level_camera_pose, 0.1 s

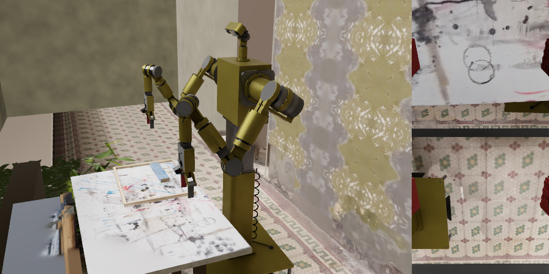R -338 700 2114, 0 100 2, -34 -2 94, 83. L -74 703 1284, 1 100 -1, -34 1 94, 83. Base. Camera 859, 0 34 94, 100 0 0
R415675778500600502466498594083 L482676571501600499466501594083 B500500500

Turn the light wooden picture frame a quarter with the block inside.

R415675779 B510500500
